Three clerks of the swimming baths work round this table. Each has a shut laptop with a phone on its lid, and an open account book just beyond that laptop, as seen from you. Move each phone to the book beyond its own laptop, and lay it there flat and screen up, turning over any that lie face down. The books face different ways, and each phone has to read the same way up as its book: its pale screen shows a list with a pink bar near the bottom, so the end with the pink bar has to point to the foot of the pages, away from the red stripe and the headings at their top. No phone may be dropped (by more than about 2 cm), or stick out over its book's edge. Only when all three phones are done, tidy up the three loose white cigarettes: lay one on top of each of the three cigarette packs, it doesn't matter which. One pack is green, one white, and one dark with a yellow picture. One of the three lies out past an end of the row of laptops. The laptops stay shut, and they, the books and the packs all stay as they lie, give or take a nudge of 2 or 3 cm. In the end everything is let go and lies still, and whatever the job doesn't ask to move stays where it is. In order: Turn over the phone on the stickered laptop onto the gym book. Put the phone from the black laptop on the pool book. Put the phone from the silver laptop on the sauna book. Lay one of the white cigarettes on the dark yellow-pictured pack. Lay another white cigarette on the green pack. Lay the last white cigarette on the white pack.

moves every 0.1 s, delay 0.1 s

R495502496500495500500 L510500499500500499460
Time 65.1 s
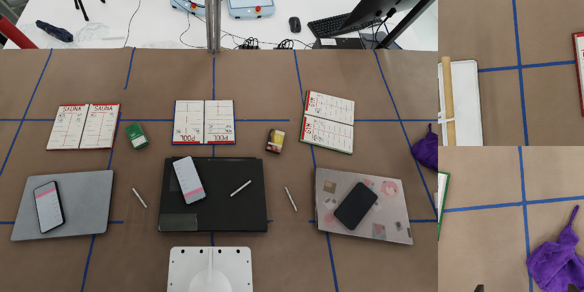C570 R694627316493600499600507493087 L296618319495600503599505490087

R490504491501491500500 L520499499500500498460
R478509482501480500500 L543498497500500496460
R467512474502471499500 L562497496500499494490
R457515465503462499500 L581496494500499493472
R450517459503456499500 L594496493499499492486
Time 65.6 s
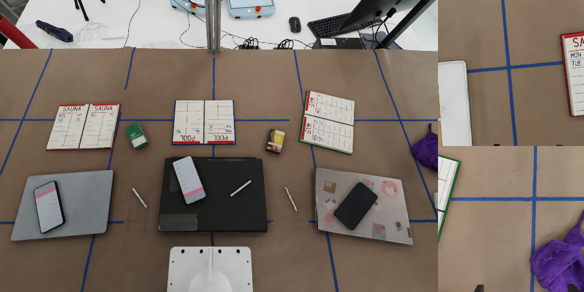C570 R689629312494600499599507510087 L307618319499600503600501490047

R445517456503453499500 L602496492499499491500
R443517454503451499500 L607495492499499490500
R442517453503449499500 L609495492499499490500
R441516452503449499500 L611494492500499490500
R441516452503448499500 L612494492500499490500
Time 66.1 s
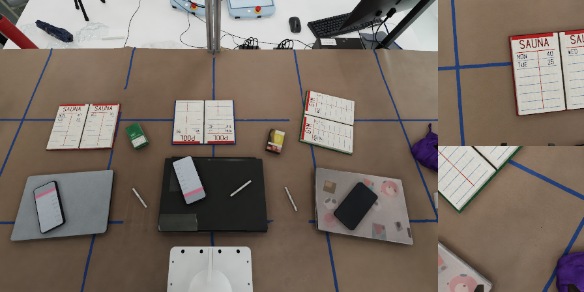C570 R672635298495600499582504557087 L337616317508600502599492491044

R441516451503448499500 L612494492500499490500
R441517451502448499500 L612494492499500490500
R441517451502449499500 L612494491499500490500
R441518452502449499500 L612494491499500490500
R441518452502449499500 L612494491499499490500
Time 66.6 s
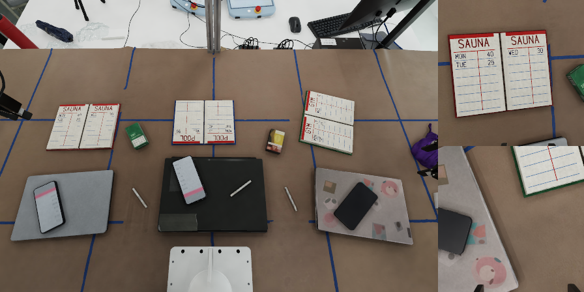C570 R657639285497600499546502589087 L367615314517598502598483492044

R441519452502448499500 L612494491499499489500
R441520452502448499500 L612494491499499489500
R442522452501448499500 L612494491500499489500
R442524452501448499500 L612494492500499490500
R444528453501449499500 L612494492500499490500
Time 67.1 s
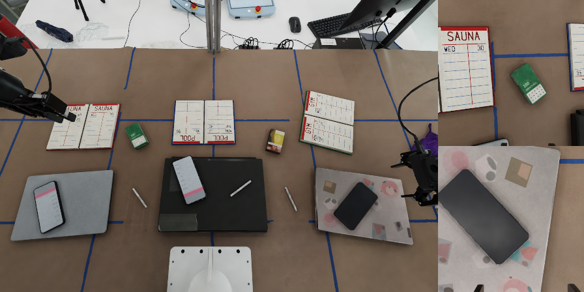C570 R637647270499600500489500599087 L403614312529596501596472494044

R445531454501449499500 L612494492499499490500
R453533461501453499500 L602494492499500491500
R460535467501457499500 L592495493499500492500
R472530477500467499500 L571496494500500494500
R480525485500476500500 L553497496500500495500
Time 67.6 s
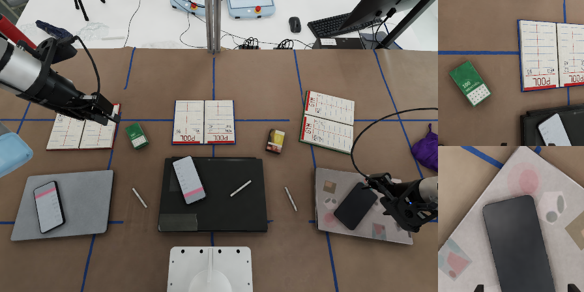C570 R623656258500600500443500582087 L434612309537593501593463494044

R489517491500485500500 L533498497500500497500
R493511496500491500500 L520499499
R496506498500495500500 L510499499
R498503499 L505500500
R499502500 L503500500
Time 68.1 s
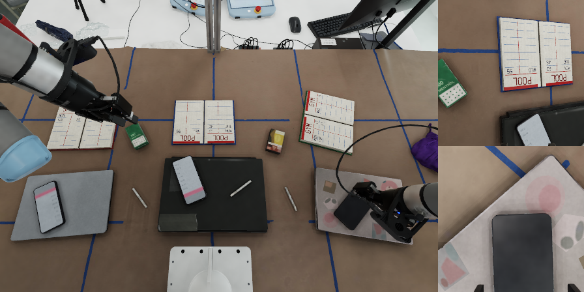C570 R621660256500600500433500574087 L442612309540592501592461494044

hold
hold
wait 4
R500508500
R500517499500498500500
R500521499
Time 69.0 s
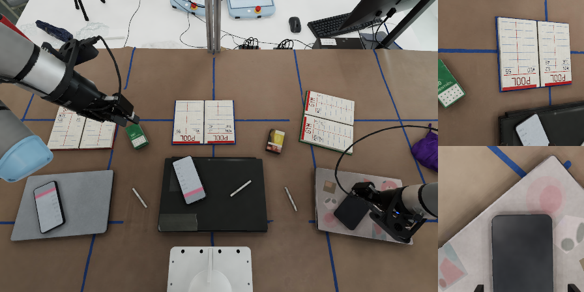C570 R621661256500600500432500574087 L442612309540592501592460494044

R499522499
R500517500
R500511500
R500506500
R500503500
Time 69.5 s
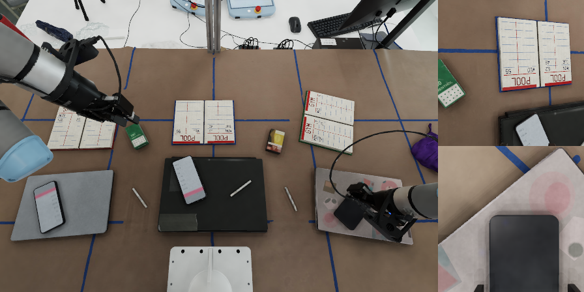C570 R620667256500600500431500573087 L442612309540592501592460494044

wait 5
R500501500
R500502500
hold
R500502500
R500503499
R500502499
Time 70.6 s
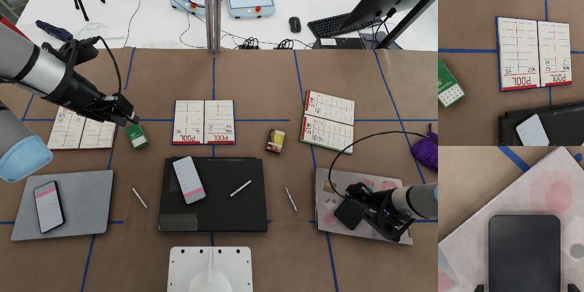C570 R620668256500600500431500573087 L442612309540592501592460494044

R500503499
R500503500
R500504500
R500504500
R500503500
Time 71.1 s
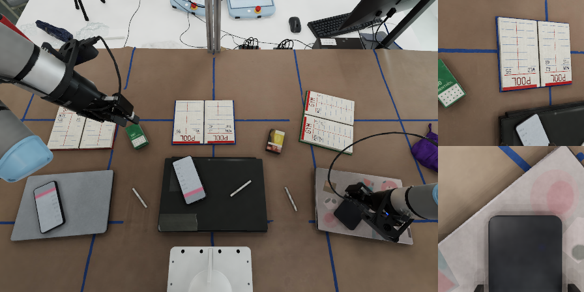C570 R620669256500600500431500573087 L442612309540592501592460494044

R500502500
hold
hold
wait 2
R500500500500499500460 L510500499500500499500
R500500500500499500460 L520501499
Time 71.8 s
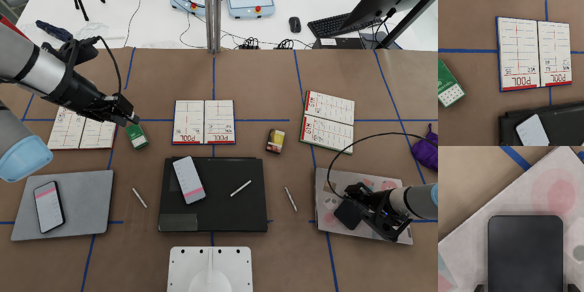C570 R620669256500600500431500573087 L442612309540592501592460494044

R500500500500499500460 L542500497500499497500
L561501496499499495500
R499490501500500500460 L579498495499499494500
R498481502500500500460 L593496493499499493500
R490464514500504505460 L601493492499499492500
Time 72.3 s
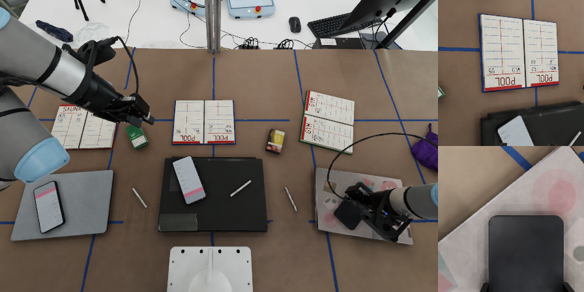C570 R620668256500600500431500572076 L458611308544590501590457495044

R483449525500509509490 L605491492499499492500
R470444542498518518490 L608490491499500492500
R460442555497526526490 L609489491499500492500
R449445567493533534490 L609490491499500492500
R444450575490537539490 L609490491499499492500
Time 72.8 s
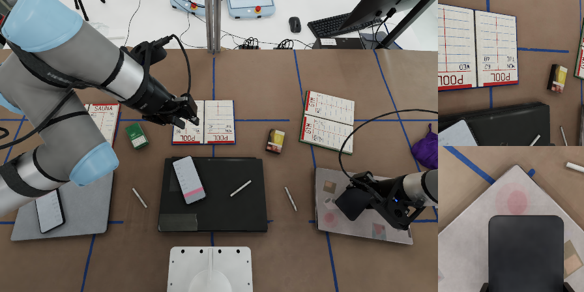C570 R612654266484599500444491582076 L489608305551586500586449496044

R442454580486539542490 L609492491499499492500
R441456583482539544490 L610494491499499492500
R447460576481535540490 L610497492499499491500
R453463568480531537490 L610500492499499491500
R465470551483522528490 L610504492499499491500
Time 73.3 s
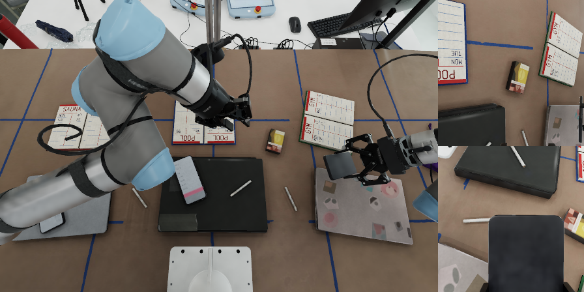C570 R596643288447585500482488598077 L518607303557582500582443497044

R475476537486516521490 L609508492499500492500
R485484523491510513490 L608515492499500492500
R492490513495506508490 L607521492499500492500
R497494507497503504490 L605530493499499492500
R499497504 L602538493499499492500
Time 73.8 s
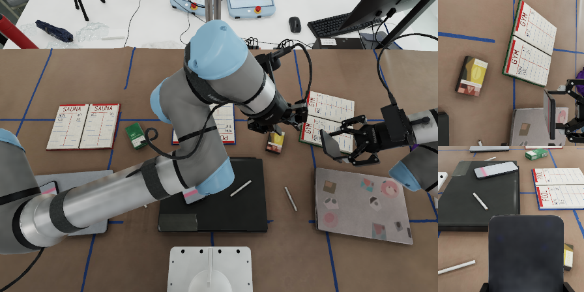C570 R588636299430571501500499600077 L554611301565576499576435498044

R500498502 L590542494499499492500
L578543495499499493500
L558536496500500495500
L542529497500500496500
L526519497
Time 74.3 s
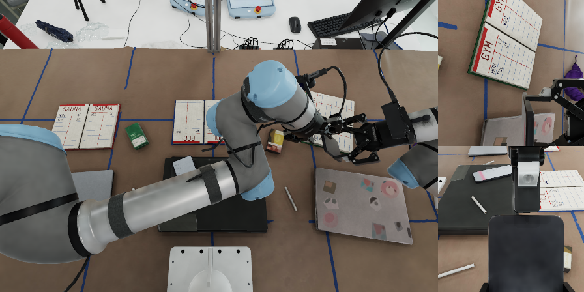C570 R588636299429571500501500600077 L576622300569572499572431499044

L516511498
L509506498
L505503498
L503501498
L502500498
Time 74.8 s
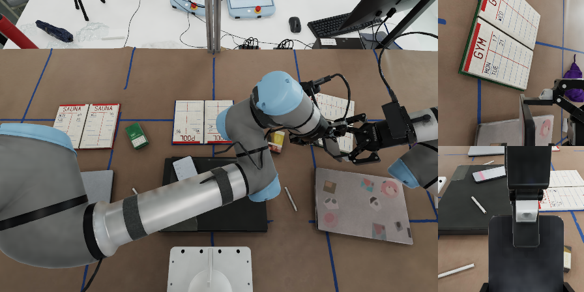C570 R588636299429571500501500600077 L581625300571571499571429499044

L502500498
hold
hold
hold
hold
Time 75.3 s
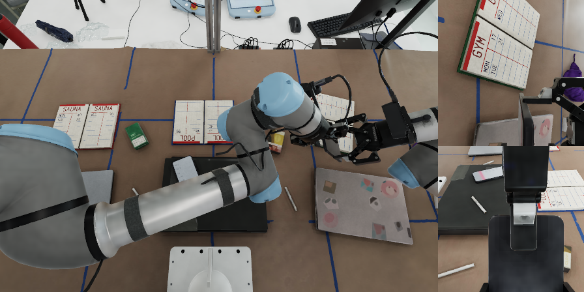C570 R588636299429571501501500600077 L581625300571571499571429499044

hold
L499500501500500500460
L499500501500500500460
L500500501500500500460
hold
L500500501500500500471
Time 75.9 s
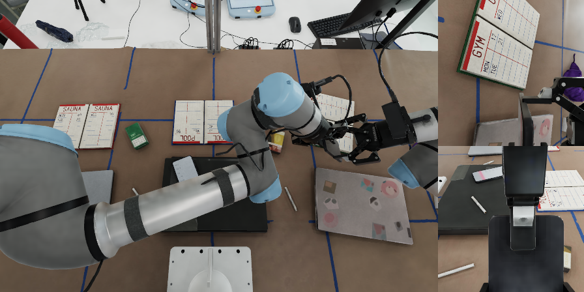C570 R588636299429571501501500600077 L581625300571571499571429499014

L500500501500500500485
L500500501500500500490
L500500501500500500490
R500500500500500500514 L500500501500500500490
R500500500500500500511
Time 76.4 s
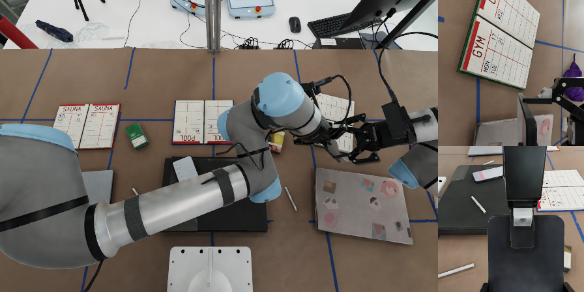C570 R588636299429571501501500600076 L581625300571571499571429499010

R505495500500500500511
R510490500500500500511
R519481500500500500509 L500500500506506500490
R526474501 L500499500512512500490
R525476501 L500499500525525500490
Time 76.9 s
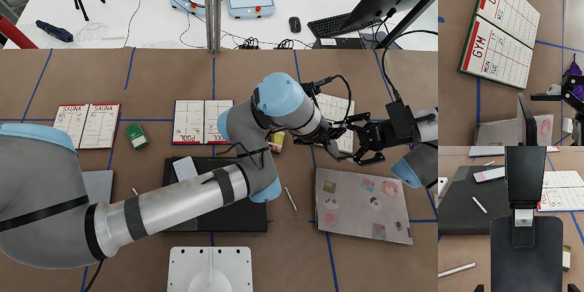C570 R591633299429571500501500600087 L581626300571571499571429496010

R522479501 L500499500537536500490
R515486500 L500499500548547500490
R510491500 L500499500556555499490
R506495500 L500501499561561500490
R504497501 L500502498564564500490
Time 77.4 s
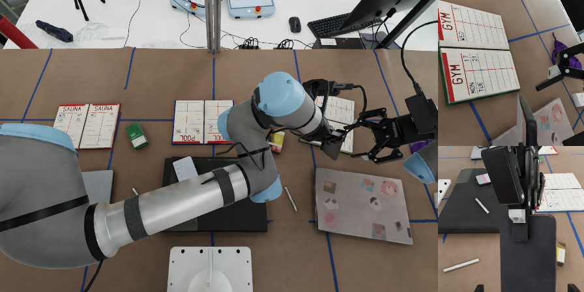C570 R595628299429571500501500600087 L581625300571571499559440446010

R502498501 L500502498565565500490
R502499501 L500502498567567500490
L499502498568568500490
L499502498570570500490
L499503499571571500490
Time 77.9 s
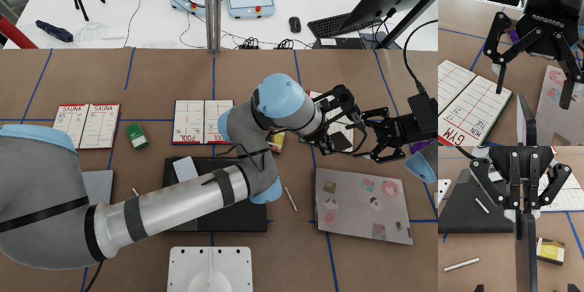C570 R596628299429571501501500600087 L582625300571571499508491401010

L499503499573572500490
L499503498574574500490
L499503498575575500490
L499503498571571500490
L499503498567567500490
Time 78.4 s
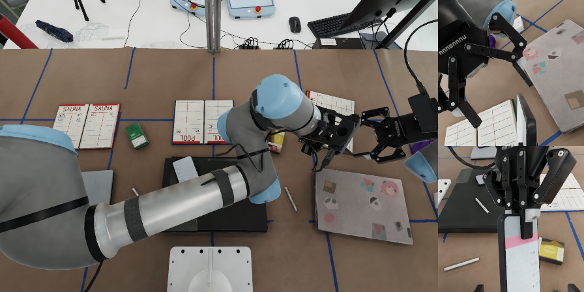C570 R596628299429571501501500600087 L582625300571571500451549428010

L499503498555556500490
L499502499544544500490
L499502499530530500490
L499501500518518500490
L499501500509509500490
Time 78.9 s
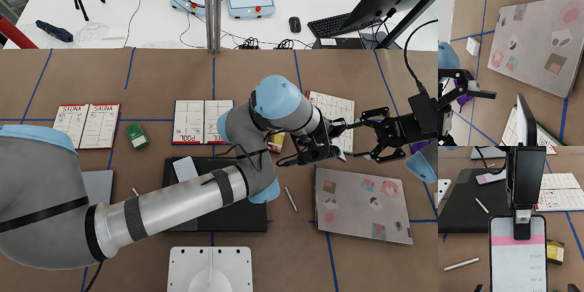C570 R596628299429571501501500600087 L582625300571571499429571495010

L499501500504504500490
hold
hold
hold
hold
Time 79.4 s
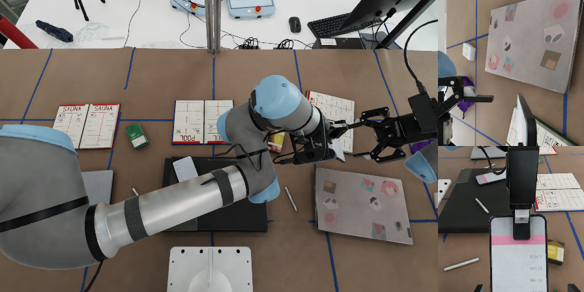C570 R596628299429571501501500600087 L582625300571571499429571500010

hold
hold
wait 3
R496503498501499499500
R492507497
R486513496502498498500
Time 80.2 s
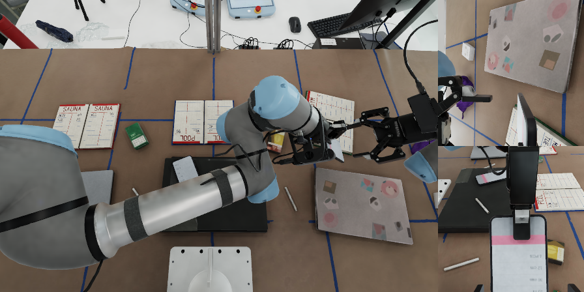C570 R596628299429571501501500600087 L581625300571571499429571500010

R481518496502498498500
R480519497
R480519498
R483515499
R486512499
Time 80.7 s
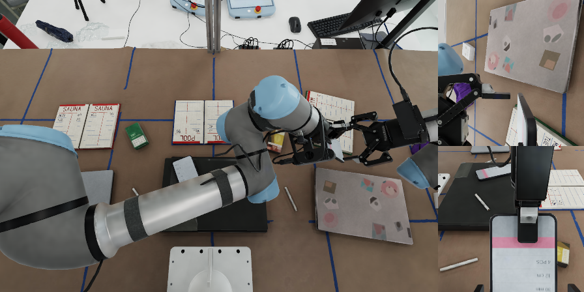C570 R591633298431572501499499600087 L581625300571571499429571500010

R491508500
R495505500
R497503500
R498501500
hold
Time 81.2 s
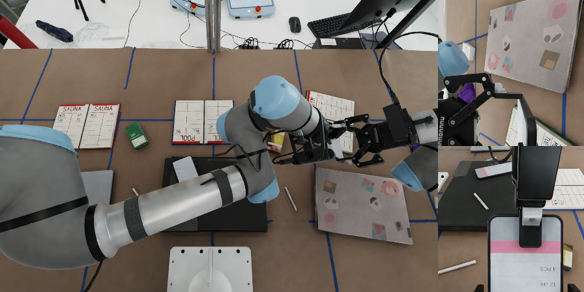C570 R589636298431572501499498600087 L581625300571571499429571500010

hold
hold
R500500500500500500460
R500500500500500500460
R500500500500500500460
hold
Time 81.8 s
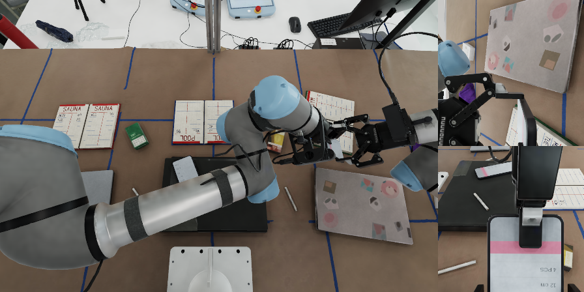C570 R589636298431572501499498600077 L581625300571571500429571500010

R500500500500500500460
R500500500500500500460
R500500500500500500460 L500500500500500500540
L500500500500500500540
L494495500500501500540
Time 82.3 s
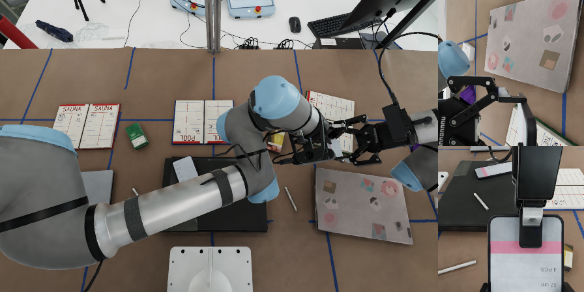C570 R589636298431572501499498600077 L581625300571571500429571500010

L488490499500501500540
R503503502 L471484498500500500540
R506505503 L455482497500500500540
R512510509500500496490 L439484494499499505538
R517515515500500492490 L427488491498498509537
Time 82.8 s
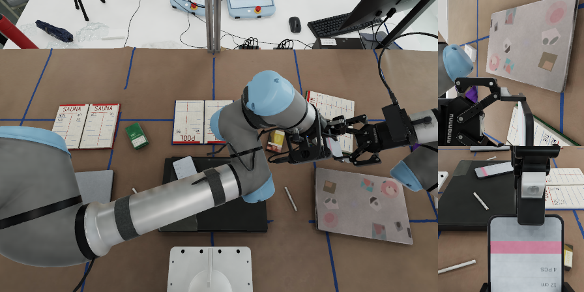C570 R589636298431572501499498600077 L576621299571570499430571501056

R522518523500500483490 L419497488497496518525
R526520528500500475490 L414504485495494526512
R527520532504493467490 L412512483495492534500
R529520533507486462490 L411518482494490540500
R530520534512470459490 L411523481495488543500
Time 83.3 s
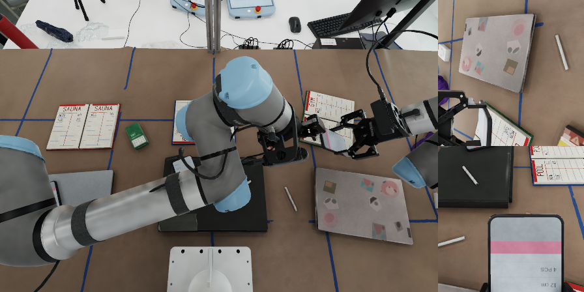C570 R594642305446584501497497600077 L554620296556583499417556495087

R530520534515456457490 L411526480495488545500
R529519534516440460490 L412529478496487542500
R528519533514429464490 L412530478497487538500
R527519534511421471490 L415529478498487530500
R526520536509415478490 L416530478499487522500
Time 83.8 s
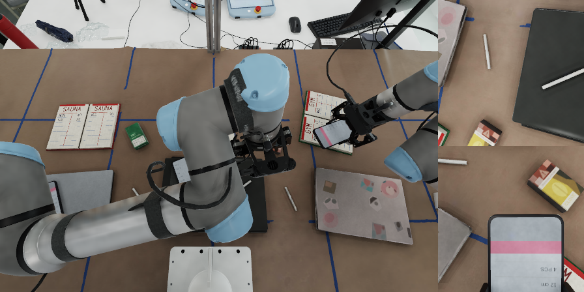C570 R603649317486599500449493585077 L526628290513599500403512480087

R525521538506410485490 L416531479499487514500
R526524540504407490490 L417531479499487509500
R525525541503405494490 L424527481499488505500
R526526543502403496490 L431523483500489503500
R526527544501401498490 L446517487500491501500
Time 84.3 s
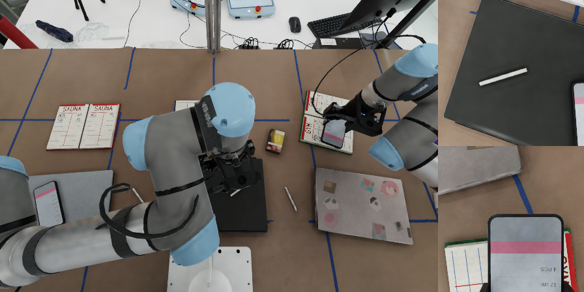C570 R609654326499600500403499523077 L502637284501600500405500467087

R525529544501400499490 L459512490500493501500
R524532543501399499490 L474508493500496500500
R523534542500398500490 L485505496
R520535537500404500490 L492503497
R517535531500411500490 L495502498
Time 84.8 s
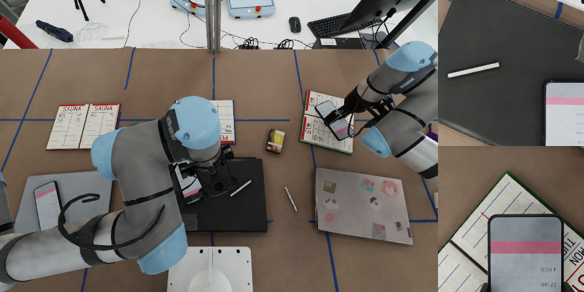C570 R615662336500600500418500443076 L493639282500600500407500462087

R513530524500427500490 L497502499
R510524517500443500490 L498502499
R507516511500462500490 L498502499
R505509506500478500490
R503505503500489500490
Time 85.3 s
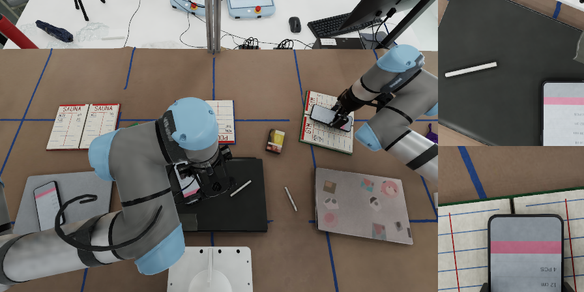C570 R618669341500600500467500406076 L492639282500600500407500462087

R502502502500495500490
hold
hold
hold
hold
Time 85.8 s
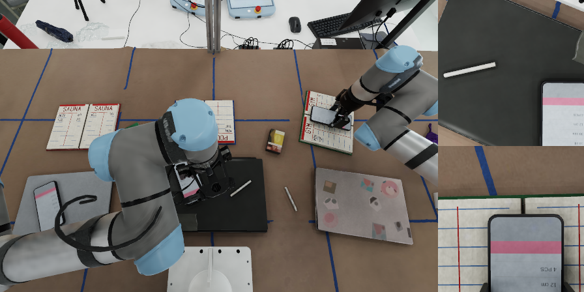C570 R618670342500600500471500404076 L492640282500600500407500462087

R500501501
hold
R500502500
R500503500
R500504500
R500504500
R499505499
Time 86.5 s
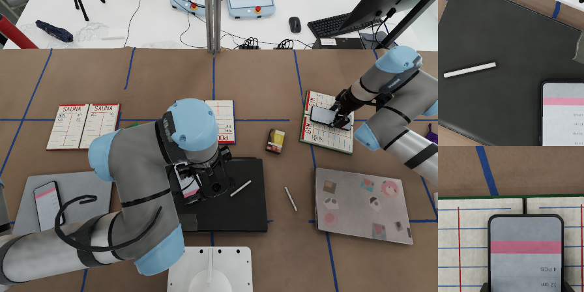C570 R618671342500600500471500404076 L492640282500600500407500462087

R499505499
R499505499
R499505499
R499505499
R499505498
